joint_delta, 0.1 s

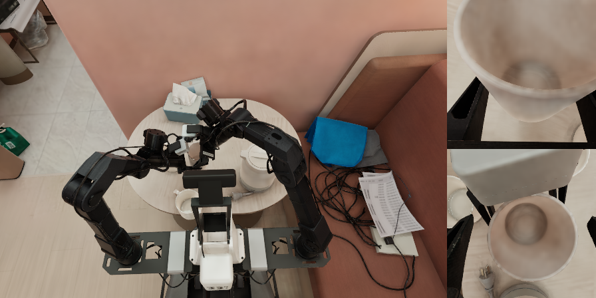R joints 48 123 -119 54 19 -35, 278 63 225, 5 59 -80, 100 -4 4, 100. L joints -26 99 -39 -21 -43 34, 278 68 163, 20 -86 -46, -98 -21 -3, 71. Camera -162 -13 963, 52 -2 -86, -3 -100 0

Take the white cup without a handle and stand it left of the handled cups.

R495502481527500494501 L501499505489498499487
